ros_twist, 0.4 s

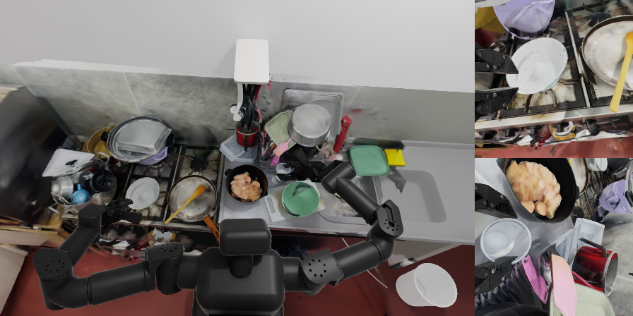R 543 -196 139, 39 60 -70, 84 -54 0, 64. L 337 548 90, 52 1 -85, -84 19 -51, 24. Camera -154 10 1321, 54 2 -84, 4 -100 1

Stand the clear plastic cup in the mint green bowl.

right_twist: {linear: {x: -0.017, y: -0.013, z: 0.047}, angular: {x: 0.00, y: 0.00, z: 0.00}}
right_gripper: {position: 0.061}
left_twist: {linear: {x: 0.000, y: 0.000, z: 0.000}, angular: {x: 0.00, y: 0.00, z: 0.00}}
left_gripper: {position: 0.025}
